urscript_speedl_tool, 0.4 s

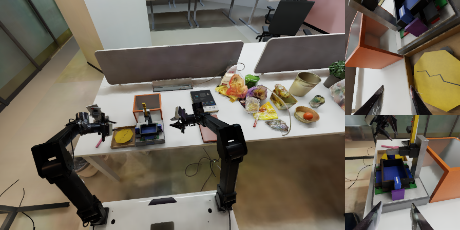R -26 685 514, -94 34 9, 10 0 99, 36. L -385 709 512, 68 55 49, -5 70 -72, 35. Camera 831, -3 77 64, 100 3 0

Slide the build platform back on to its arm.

speedl(in_tool([0.000, 0.000, 0.000, 0.00, 0.00, 0.00]), a=5) # right
rq_move(150) # right
speedl(in_tool([-0.094, -0.010, -0.056, 0.20, -0.35, 0.55]), a=5) # left
rq_move(150) # left
